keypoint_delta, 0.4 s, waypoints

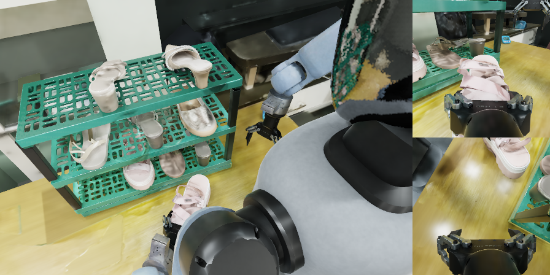R 195 725 556, -16 96 -21, -78 1 63, 102. L -57 799 358, 29 45 84, 94 0 -33, 89. Camera 887, 0 75 66, 100 0 0

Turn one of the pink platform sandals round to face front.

R500500500504500497497500503 L396464433390505548457501475
